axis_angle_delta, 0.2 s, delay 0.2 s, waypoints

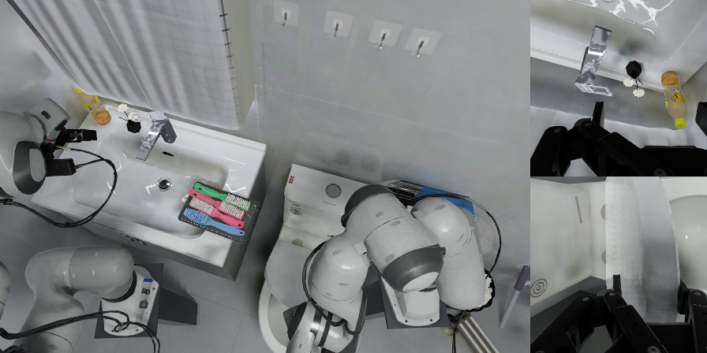R -79 -137 361, 48 -20 -85, -80 29 -52, 50. L 356 524 817, 49 -1 -87, 0 100 -1, 88. Camera -174 -6 1618, 43 1 -90, -3 -100 -2

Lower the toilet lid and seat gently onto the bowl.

right position: -3.5 1.0 -3.9; rotation: 0.33 -0.78 0.53 7.1; gripper: 4.9
